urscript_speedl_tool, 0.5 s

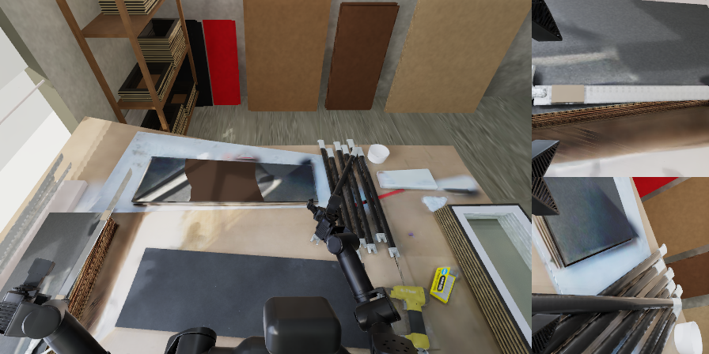R 277 1090 753, 13 53 84, 92 24 -30, 103. L -747 968 274, -32 88 35, 92 37 -10, 103. Camera 1185, 0 76 65, 100 0 0

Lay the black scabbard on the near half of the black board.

speedl(in_tool([0.027, 0.055, 0.006, -0.46, -0.04, -0.15]), a=5) # right
rq_move(0) # right
speedl(in_tool([0.000, 0.000, 0.000, 0.00, 0.00, 0.00]), a=5) # left
rq_move(0) # left
